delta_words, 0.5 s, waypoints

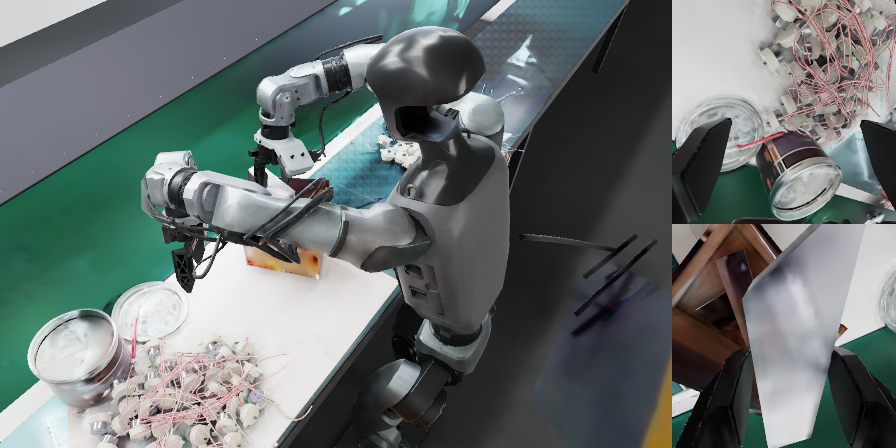R -112 647 683, -9 97 -22, -81 -20 -55, 41. L -226 657 495, 4 92 -39, 7 -39 -92, 81. Camera 833, 0 74 67, 100 0 0

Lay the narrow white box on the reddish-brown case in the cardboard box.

R right 14 down 7 away 14 tipaway 14 ccw 17 tipright 3 close 41 L tipaway 0 open 1
